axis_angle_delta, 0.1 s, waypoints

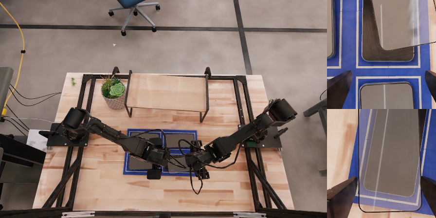R -145 -136 51, -6 38 -92, 99 15 0, 70. L -136 18 49, -1 -39 -92, -100 3 1, 79. Camera -308 11 1028, 42 -1 -91, 0 -100 1

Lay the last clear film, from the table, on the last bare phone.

right position: 0.4 1.2 -0.6; rotation: 0.02 0.06 -1.00 10.1; gripper: 6.0
left position: 0.0 0.0 0.0; rotation: 0.21 -0.96 -0.17 0.4; gripper: 8.0
